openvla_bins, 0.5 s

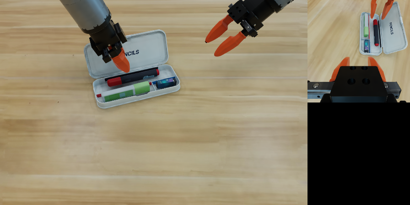R 127 -120 608, -69 59 42, -33 -77 54, 35. L -68 -90 661, 34 53 77, -29 -72 63, 33. Camera 488, -2 -70 -72

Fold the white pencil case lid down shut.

128 128 128 128 128 128 100 112 82 131 155 142 115 102
